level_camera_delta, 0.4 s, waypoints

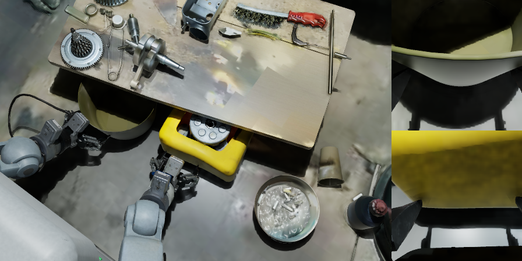R -40 1422 312, 30 68 67, 91 -1 -40, 101. L -290 1405 415, 50 70 50, 71 0 -71, 101. Camera 1476, 0 96 27, 100 0 0

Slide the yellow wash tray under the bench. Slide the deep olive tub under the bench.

R510500550502501499500 L530510530509491492500
